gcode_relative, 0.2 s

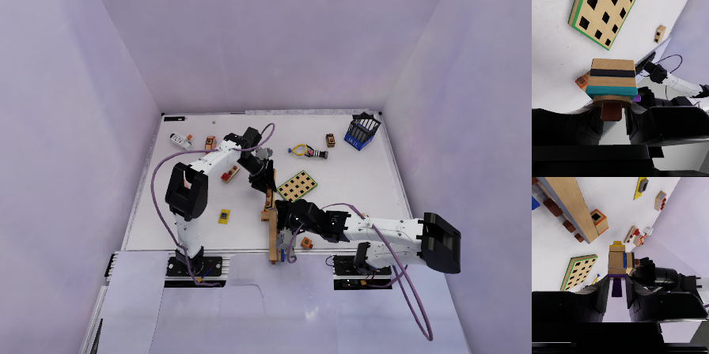R 188 -12 132, 43 66 -62, 0 69 73, 31. L 254 21 132, -25 -65 -72, -3 -74 67, 33. Camera -178 27 953, 51 1 -86, 0 -100 -2

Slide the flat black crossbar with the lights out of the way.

T1 G91 G1 X1.1 Y0.0 Z0.0 A0.5 B-0.1 C-0.5 S61.9
T2 G91 G1 X0.0 Y0.0 Z0.0 A0.1 B0.1 C0.1 S0.0
